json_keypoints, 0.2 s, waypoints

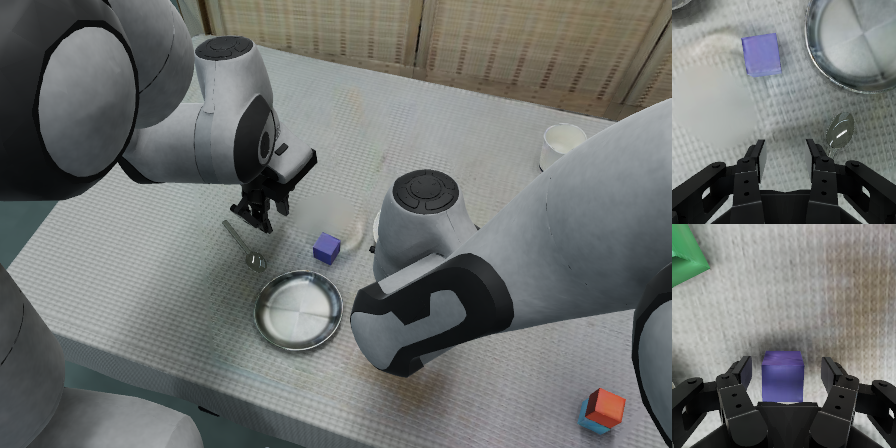R 344 15 32, -1 0 -100, -98 17 1, 62. L 443 254 65, -3 -11 -99, -95 30 0, 36. Camera -5 1 812, 52 17 -84, 32 -95 1
{"right": {"points": [344.9, 15.7, 151.7, 383.8, 8.0, 31.3, 303.3, 22.3, 32.2]}, "left": {"points": [446.7, 267.5, 184.7, 416.3, 262.9, 65.4, 469.7, 246.1, 65.6]}}

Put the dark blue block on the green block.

{"right": {"points": [346.6, 17.9, 148.5, 383.6, 11.0, 28.1, 306.9, 24.5, 29.0]}, "left": {"points": [439.9, 320.0, 184.5, 408.3, 313.3, 65.5, 460.8, 293.3, 66.0]}}
